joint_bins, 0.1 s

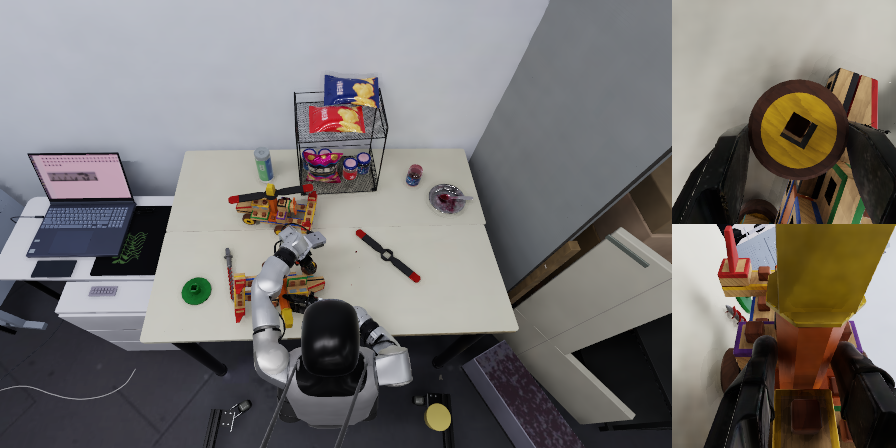R joints -29 -7 38 23 -50 -43 0, 230 139 95, 18 98 8, 37 -15 92, 28. L joints -98 28 -87 50 -44 62 -69, 349 78 92, -8 -27 -96, -80 -56 22, 51. Camera -157 8 1169, 53 -2 -85, -1 -100 2

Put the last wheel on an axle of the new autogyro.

128 128 128 128 128 128 128 0 128 127 128 129 128 128 128 33
